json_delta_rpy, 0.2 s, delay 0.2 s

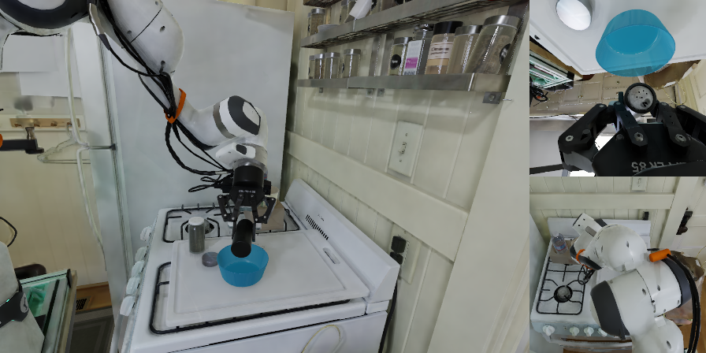R 466 -67 182, -35 -65 -68, 88 -48 1, 39. Camera 246 -548 498, 46 83 -32, 88 -46 6

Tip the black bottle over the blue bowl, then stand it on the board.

{"arm": {"position": {"x": -5.9, "y": -0.9, "z": 2.4}, "rotation": {"roll": 9.8, "pitch": -5.7, "yaw": -1.3}, "grip": 0.00}}
